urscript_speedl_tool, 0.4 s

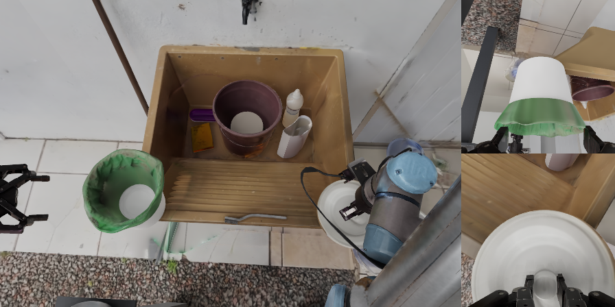R 306 848 194, 0 100 0, 89 0 46, 29. L -428 708 197, 85 50 16, -19 1 98, 87. Camera 1201, -2 92 39, 100 2 0

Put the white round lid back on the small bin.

speedl(in_tool([0.084, -0.141, -0.135, 0.00, 0.00, 0.00]), a=5) # right
rq_move(255) # right
speedl(in_tool([0.000, 0.000, 0.000, 0.00, 0.00, 0.00]), a=5) # left
rq_move(1) # left
